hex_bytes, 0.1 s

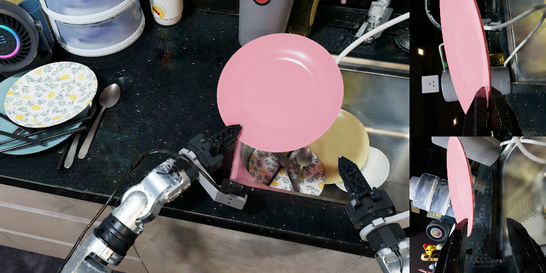R 230 506 277, -22 10 97, 46 89 1, 41. L 59 531 371, 75 0 66, -8 99 9, 5. Camera 618, 0 83 56, 100 0 0

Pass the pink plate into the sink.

80080080080080080074F8617EF86285183882DFFF
